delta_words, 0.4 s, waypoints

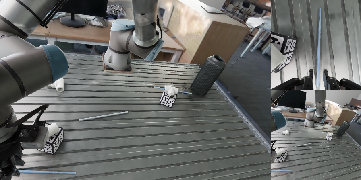R -197 492 188, 0 100 0, 7 0 -100, 22. Camera 519, 15 64 75, 97 -23 0

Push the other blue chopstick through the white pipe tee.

R down 11 open 1
